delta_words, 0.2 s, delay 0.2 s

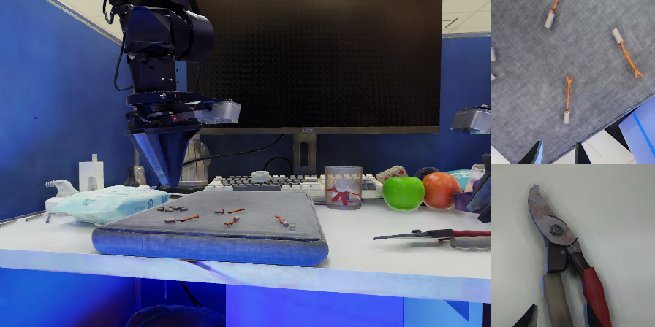R 299 70 390, -64 74 21, 27 -4 96, 27. L -95 29 384, 11 99 13, 66 2 -75, 23. Camera 121, 0 3 100, 100 0 0

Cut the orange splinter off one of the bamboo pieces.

R left 5 down 7 near 3 tipnear 4 ccw 11 tipright 5 close 1 L left 1 down 7 near 4 tipnear 7 cw 4 tipleft 7
